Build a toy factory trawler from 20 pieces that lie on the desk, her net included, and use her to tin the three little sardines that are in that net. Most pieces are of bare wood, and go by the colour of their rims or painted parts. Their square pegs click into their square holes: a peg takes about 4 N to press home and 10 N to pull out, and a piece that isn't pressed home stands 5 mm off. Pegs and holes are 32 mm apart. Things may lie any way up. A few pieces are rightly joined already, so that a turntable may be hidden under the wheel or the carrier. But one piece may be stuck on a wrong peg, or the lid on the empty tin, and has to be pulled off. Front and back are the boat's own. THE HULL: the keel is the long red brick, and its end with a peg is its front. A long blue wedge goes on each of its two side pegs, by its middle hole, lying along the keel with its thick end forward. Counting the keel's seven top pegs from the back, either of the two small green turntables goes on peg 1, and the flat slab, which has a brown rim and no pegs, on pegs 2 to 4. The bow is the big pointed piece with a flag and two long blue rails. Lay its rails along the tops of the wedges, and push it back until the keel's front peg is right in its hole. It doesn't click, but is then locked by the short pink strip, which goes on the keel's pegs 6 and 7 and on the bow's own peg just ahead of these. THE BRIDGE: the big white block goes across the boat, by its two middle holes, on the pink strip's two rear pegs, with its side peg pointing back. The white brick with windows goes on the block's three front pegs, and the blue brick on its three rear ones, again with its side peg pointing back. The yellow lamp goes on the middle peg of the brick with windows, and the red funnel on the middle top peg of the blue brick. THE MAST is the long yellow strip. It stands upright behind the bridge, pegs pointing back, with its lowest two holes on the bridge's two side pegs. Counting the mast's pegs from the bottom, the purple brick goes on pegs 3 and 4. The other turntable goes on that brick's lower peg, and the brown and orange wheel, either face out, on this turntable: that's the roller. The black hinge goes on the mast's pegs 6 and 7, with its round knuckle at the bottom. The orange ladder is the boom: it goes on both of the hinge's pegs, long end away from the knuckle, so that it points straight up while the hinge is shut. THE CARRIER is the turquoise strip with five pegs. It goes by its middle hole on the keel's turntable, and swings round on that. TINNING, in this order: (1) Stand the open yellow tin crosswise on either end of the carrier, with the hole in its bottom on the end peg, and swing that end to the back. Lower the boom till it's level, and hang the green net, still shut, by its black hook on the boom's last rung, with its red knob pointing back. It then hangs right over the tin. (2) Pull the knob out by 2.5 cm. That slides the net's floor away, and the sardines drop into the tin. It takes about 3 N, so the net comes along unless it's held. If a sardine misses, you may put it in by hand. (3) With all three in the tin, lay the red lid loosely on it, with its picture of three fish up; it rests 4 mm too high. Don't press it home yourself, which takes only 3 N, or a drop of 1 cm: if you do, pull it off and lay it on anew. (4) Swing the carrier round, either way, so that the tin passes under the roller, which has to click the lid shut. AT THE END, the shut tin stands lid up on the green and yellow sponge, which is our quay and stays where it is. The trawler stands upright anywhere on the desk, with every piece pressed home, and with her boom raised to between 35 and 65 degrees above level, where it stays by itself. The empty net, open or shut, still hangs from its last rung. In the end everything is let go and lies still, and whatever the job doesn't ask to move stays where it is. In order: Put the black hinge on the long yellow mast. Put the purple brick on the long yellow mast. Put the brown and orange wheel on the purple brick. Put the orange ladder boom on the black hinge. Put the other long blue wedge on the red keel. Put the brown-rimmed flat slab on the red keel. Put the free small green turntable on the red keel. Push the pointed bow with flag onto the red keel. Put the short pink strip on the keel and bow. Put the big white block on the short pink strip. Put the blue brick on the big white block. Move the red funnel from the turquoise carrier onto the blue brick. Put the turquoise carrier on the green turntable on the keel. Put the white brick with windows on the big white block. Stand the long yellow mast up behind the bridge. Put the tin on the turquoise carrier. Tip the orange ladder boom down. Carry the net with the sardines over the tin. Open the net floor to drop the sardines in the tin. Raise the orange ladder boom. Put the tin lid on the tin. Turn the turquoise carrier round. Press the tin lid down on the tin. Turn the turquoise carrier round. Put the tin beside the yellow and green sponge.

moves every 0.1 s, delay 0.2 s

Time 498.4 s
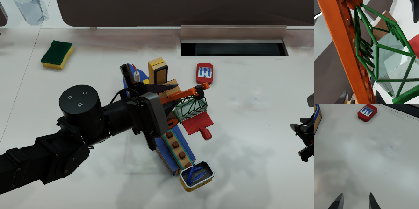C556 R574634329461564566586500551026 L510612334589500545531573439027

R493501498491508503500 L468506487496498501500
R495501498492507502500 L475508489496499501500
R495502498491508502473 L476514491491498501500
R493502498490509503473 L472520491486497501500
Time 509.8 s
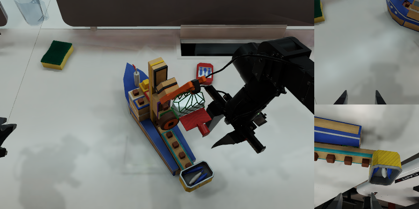C556 R528643325455587483555512417036 L420634331539564566586501449027

R507508531515490488515
R506508532516490488500
R505508532516490488500
R504509533516490488500
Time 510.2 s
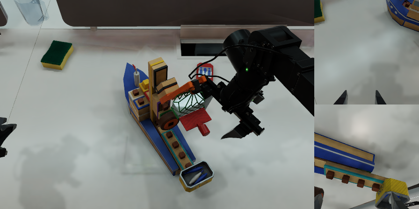C556 R531645337471596497568518429071 L420634331539564566586501449027

R505509534516490488500
R505509535517490488500
R504509535517490488500
R503510536517490488500
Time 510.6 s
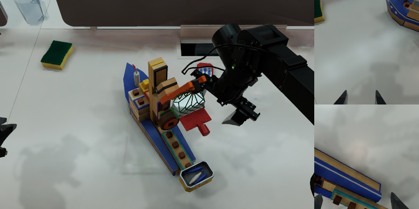C556 R532648347483598510578520441071 L420634331539564566586501449027

R503511536517490488500
R504511536518490488500
R504510536518490487500
R503510538518490487500
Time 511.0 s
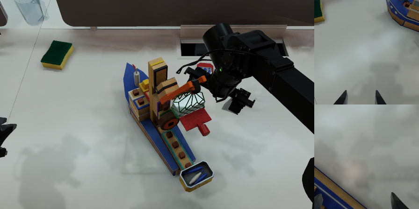C556 R533652360495595531589519457071 L420634331539564566586501449027

R503511538518490488500
R503512539517490488500
R503511540518490488500
R504512540518491488500
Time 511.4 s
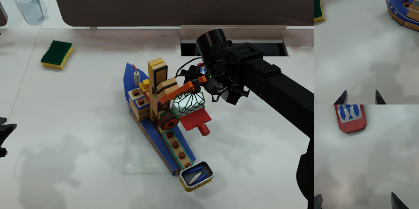C556 R534657372503587549595512473071 L420634331539564566586501449027

R505511538517492489500
R503506528512495493500
R504503523509497494500
R505503521508498495500
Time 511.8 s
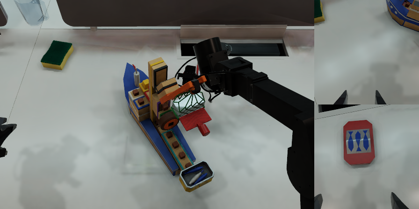C556 R535662383506578562599505484071 L420634331539564566586501449027

R506503521508498495500
R505501519508499496500
R503499513506499497500
R502500511504500498500
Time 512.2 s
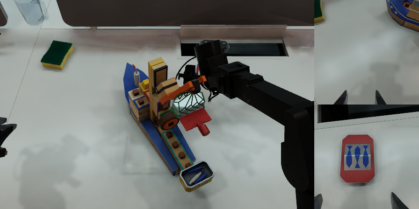C556 R537664389508573567599500488071 L420634331539564566586501449027

R502501510503501499500
R502503510
R502502509
R500500505502501501500
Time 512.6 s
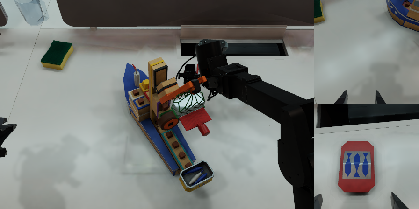C556 R537666392508572569599499490071 L420634331539564566586501449027

R497499502
R497498501
R497498502
R499498502
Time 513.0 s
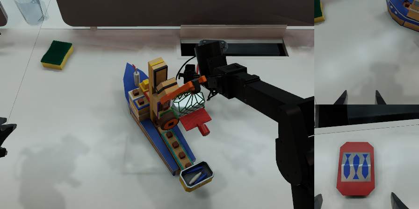C556 R537667392508572569599499490071 L420634331539564566586501449027

R499498503
R500497503
R500497503
R499497503
R499498503
R499498503
R500497503
R499497503
R499498503
R499498503
R499497503
R500497503
R500497503
R499498503
R499497503
R499497503
R500498503
R500498503
R500497503
R499497503
R499498503
R500498503
R500502507501500501500
R500506511
R501511515
R502513517502501500500
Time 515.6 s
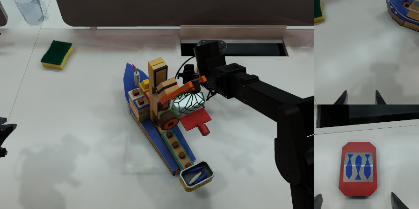C556 R537668394507572569599500490071 L420634331539564566586501449027

R501511516
R500507515
R500504513
R501503511
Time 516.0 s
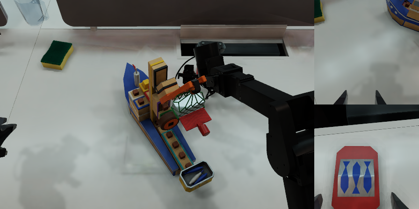C556 R537673398508572569599499489071 L420634331539564566586501449027

R501503510
R501502509
R500502508
R500503508
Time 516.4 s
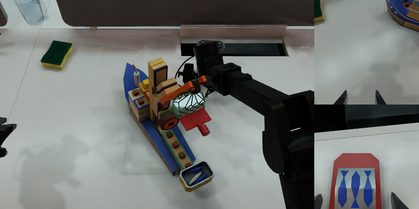C556 R538675401508572569599499489071 L420634331539564566586501449027

R500502506
R500500503
R499498502
R499497502
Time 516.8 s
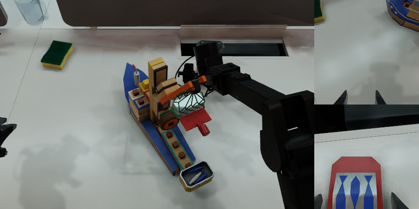C556 R538676402508572569599499489071 L420634331539564566586501449027

R499498502
R499498502
R499498502
R499497502
R499498502
R499498502
R499497502
R500497502
R500498502
R500498502
R500498502
R500498502
R500497502
R500498501
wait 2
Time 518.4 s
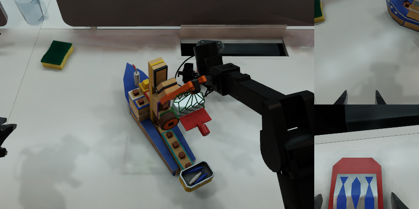C556 R538676402508571570599500489071 L420634331539564566586501449027

R500498501
R500498501
R500498501
R500498501
R500498501
R500498501
hold
R500498501
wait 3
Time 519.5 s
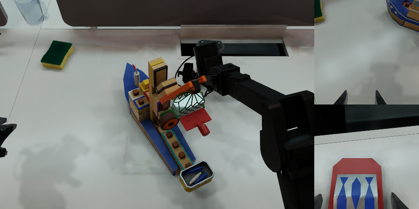C556 R538676403508571570599500489071 L420634331539564566586501449027

hold
R500500500500500500460
R500500500500500500460
R500500500500500500460
R500500500500500500460
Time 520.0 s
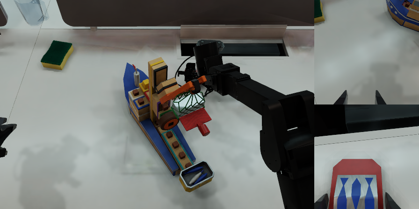C556 R538676403508571570599500489056 L420634331539564566586501449027

R500500500500500500460
R500500500500500500460
hold
hold
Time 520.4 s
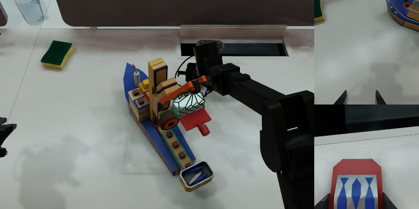C556 R538676403508571570599500489053 L420634331539564566586501449027

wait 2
R500493500
R500486500
R500478494500496500490
R501472488501491500490
R501474482501484500490
R501479478501480500490
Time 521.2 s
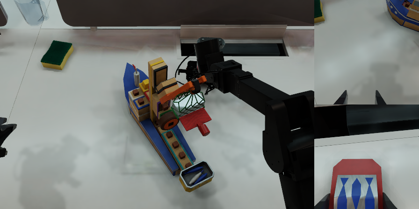C556 R538671401507571570600499492053 L420634331539564566586501449027

R500483476501478500490
R500483476501477500490
R500485476501477500490
R499486475501477501490
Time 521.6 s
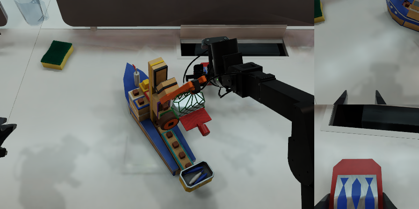C556 R539664392491572569599499514053 L420634331539564566586501449027

R499488474502477501490
R499489474502477500490
R499489473502476500490
R499491472501476500490
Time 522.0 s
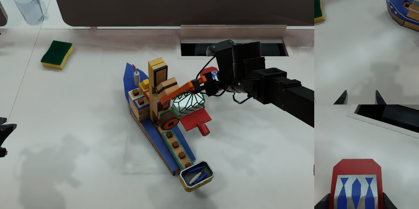C556 R540659382471571564590499543053 L420634331539564566586501449027

R499493470500476500490
R499494469499476500490
R498494468499476501490
R498494468499476501490
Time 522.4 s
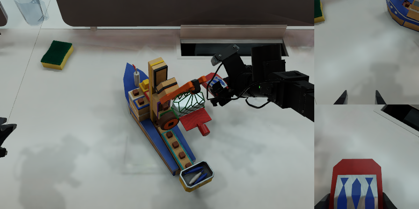C556 R541656372455571554575498566053 L420634331539564566586501449027

R498495467499476501490
R498495466499476501490
R498494467500476502490
R497493467500476502490
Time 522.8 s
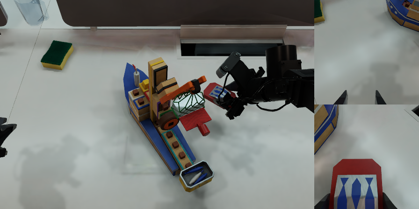C556 R541654363444572541558498582053 L420634331539564566586501449027

R497493467500476502490
R497493466499476502490
R497493465499476502490
R496494464498476503490
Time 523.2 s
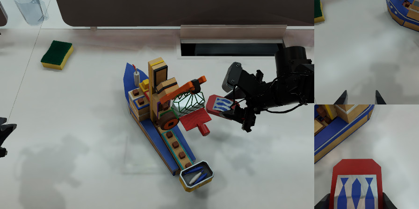C556 R542652352435573523530497595053 L420634331539564566586501449027

R496497464498476503490
R496497464498477503490
R495496464498477503490
R495495464497477504490
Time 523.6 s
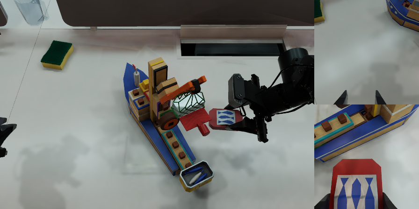C556 R542650341432574503501497600053 L420634331539564566586501449027

R493496463497478504490
R493496462497478503490
R491497463497479502490
R491497465497481502490
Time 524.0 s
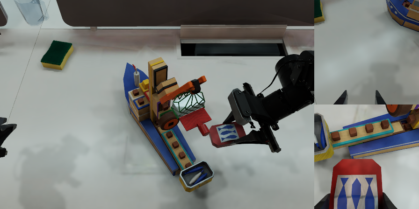C556 R541649331433573487477496597053 L420634331539564566586501449027

R493498475496487502490
R492499480497492502490
R490501483498495502490
R488501485498496501490
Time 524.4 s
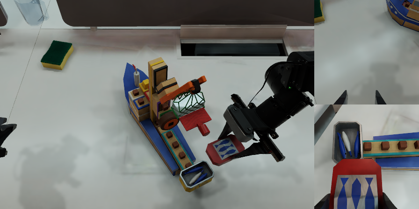C556 R538649321438573472456496590053 L420634331539564566586501449027

R490500488498497501490
R493500490498499501490
R494500491497500502490
R493500492497501502490
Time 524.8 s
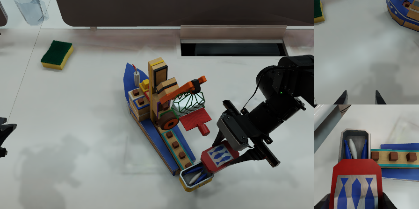C556 R534650318439574470451495587053 L420634331539564566586501449027

R491500491496501502490
R491499492496501502490
R493498493495502502490
R496496495494503503490
